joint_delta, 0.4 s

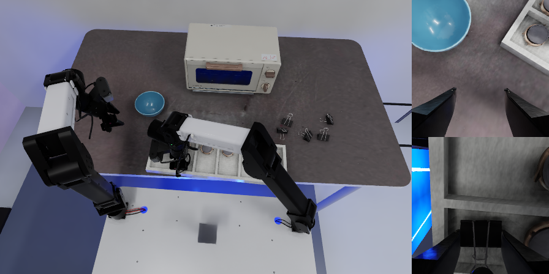R joints 67 133 114 -70 2 -25, 184 109 26, 0 -1 -100, 100 3 0, 40. L joints 22 87 71 -70 28 82, 283 333 139, 24 -41 -88, -87 -49 -1, 49. Camera -175 11 857, 49 2 -87, 6 -100 2

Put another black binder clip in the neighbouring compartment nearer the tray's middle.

R500494540464499499518 L500500500500500500501
